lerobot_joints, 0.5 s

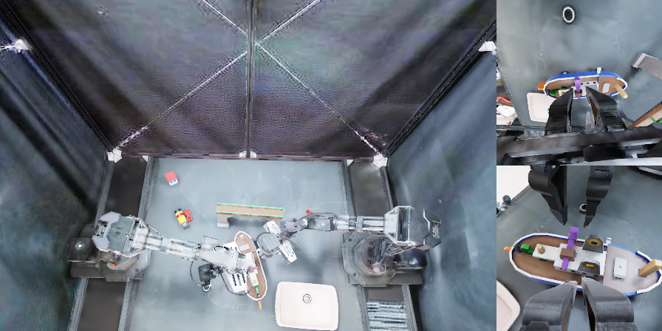R joints -14 -4 39 64 33 -92, -13 -57 116, -37 62 -70, 86 50 -1, 4. L joints -9 17 -1 2 71 153, -66 21 117, 3 -5 -100, 96 28 1, 26. Camera -222 6 1251, 44 0 -90, 2 -100 1
{"right_j1.pos": -14.1, "right_j2.pos": -3.8, "right_j3.pos": 39.5, "right_j4.pos": 63.6, "right_j5.pos": 33.4, "right_j6.pos": -91.5, "right_grip.pos": 6, "left_j1.pos": -8.9, "left_j2.pos": 17.2, "left_j3.pos": -1.3, "left_j4.pos": 1.6, "left_j5.pos": 71.1, "left_j6.pos": 153.2, "left_grip.pos": 39}

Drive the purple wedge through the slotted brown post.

{"right_j1.pos": -12.4, "right_j2.pos": -9.3, "right_j3.pos": 40.6, "right_j4.pos": 54.3, "right_j5.pos": 35.2, "right_j6.pos": -78.0, "right_grip.pos": 6, "left_j1.pos": -9.2, "left_j2.pos": 16.3, "left_j3.pos": -2.1, "left_j4.pos": 1.5, "left_j5.pos": 72.4, "left_j6.pos": 147.3, "left_grip.pos": 41}
